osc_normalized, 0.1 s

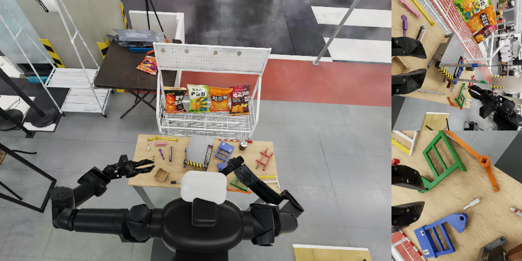R 407 -238 90, 30 -20 -93, 79 61 12, 23. L 369 273 190, 38 -82 -42, -91 -42 0, 24. Camera -125 42 1408, 52 -1 -85, 2 -100 3

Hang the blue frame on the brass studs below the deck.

[0.029, -0.040, -0.006, 0.036, 0.015, -0.104, 0.49, 0.000, 0.000, 0.000, 0.000, 0.000, 0.000, 0.49]
